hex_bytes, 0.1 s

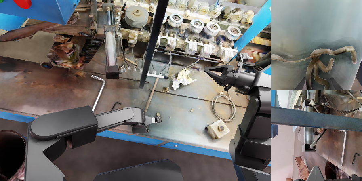R 304 416 303, -81 28 52, 34 94 2, 0. L 94 751 173, 20 98 3, 7 2 -100, 25. Camera 766, 8 89 44, 100 -9 0

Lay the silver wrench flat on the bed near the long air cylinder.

800800800800800800FFF8067F7801827807760C59
